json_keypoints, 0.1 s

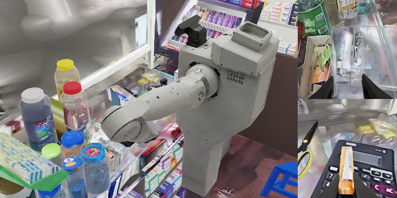R 484 -268 46, 91 -27 -31, -27 -96 3, 16. L 300 331 155, 82 0 -58, -1 -100 -2, 39. Camera -562 1294 1275, 48 -67 -56, -81 -58 0
{"right": {"points": [374.3, -235.9, 82.9, 488.9, -250.2, 45.5, 479.1, -285.4, 46.7]}, "left": {"points": [202.1, 330.8, 224.0, 299.6, 301.3, 154.2, 300.3, 360.1, 155.1]}}

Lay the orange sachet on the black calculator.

{"right": {"points": [372.3, -231.7, 76.9, 484.7, -253.3, 39.5, 479.4, -272.6, 40.0]}, "left": {"points": [202.1, 330.8, 224.0, 299.6, 300.9, 154.1, 300.3, 360.6, 155.1]}}
